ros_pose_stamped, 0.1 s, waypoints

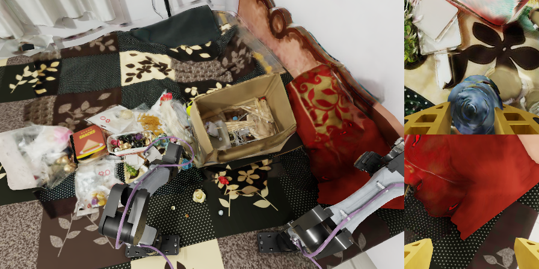R 169 -498 254, 37 -36 -86, -71 -71 -1, 69. L 308 252 31, 45 46 -76, 71 -71 0, 30. Camera -106 47 951, 53 0 -85, -2 -100 -2
right_pose: {position: {x: 0.1686, y: -0.4982, z: 0.2540}, orientation: {x: 0.889, y: -0.371, z: 0.250, w: 0.097}}
right_gripper: {position: 0.0687}
left_pose: {position: {x: 0.3084, y: 0.2516, z: 0.0313}, orientation: {x: -0.868, y: -0.359, z: -0.316, w: 0.134}}
left_gripper: {position: 0.0295}

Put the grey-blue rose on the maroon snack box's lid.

right_pose: {position: {x: 0.1679, y: -0.4984, z: 0.2543}, orientation: {x: 0.890, y: -0.371, z: 0.247, w: 0.094}}
left_pose: {position: {x: 0.3044, y: 0.2513, z: 0.0448}, orientation: {x: -0.859, y: -0.369, z: -0.320, w: 0.152}}
left_gripper: {position: 0.0000}
